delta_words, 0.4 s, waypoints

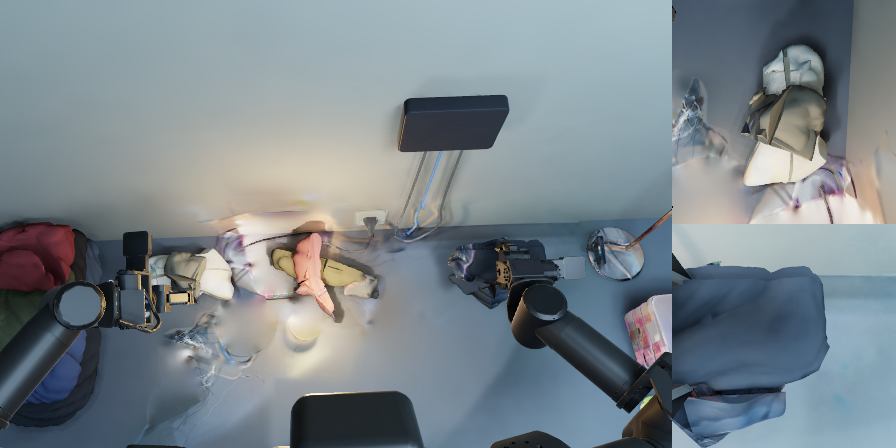R 388 1206 438, 3 91 42, 5 42 -91, 65. L -363 1128 327, -2 97 26, 100 0 9, 107. Camera 1328, 0 91 41, 100 0 0

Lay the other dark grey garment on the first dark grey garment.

R right 5 down 15 near 13 tipnear 1 close 40 L right 0 tipaway 0
